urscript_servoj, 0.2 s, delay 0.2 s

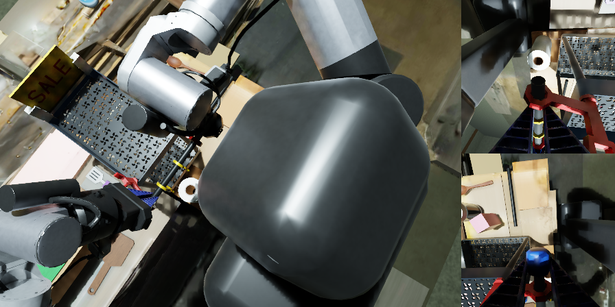R joints -112 -55 80 -120 -109 90 96, 262 -112 317, -4 -24 -97, -99 10 1, 32. L joints -68 67 -43 -117 108 88 -65, 278 106 307, -19 -29 -94, 98 -6 -18, 14. Camera 113 25 950, 10 -16 -98, -86 -51 0
servoj([-1.9522, -0.9561, 1.3885, -2.0915, -1.8948, 1.5756, 1.6730]) # right
rq_move(176) # right
servoj([-1.1809, 1.1777, -0.7460, -2.0337, 1.8877, 1.5381, -1.1259]) # left
rq_move(220) # left

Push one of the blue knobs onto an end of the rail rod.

servoj([-1.9497, -0.9794, 1.3913, -2.1090, -1.8947, 1.5709, 1.6658]) # right
rq_move(255) # right
servoj([-1.1831, 1.1740, -0.7456, -2.0327, 1.8924, 1.5342, -1.1265]) # left
rq_move(255) # left
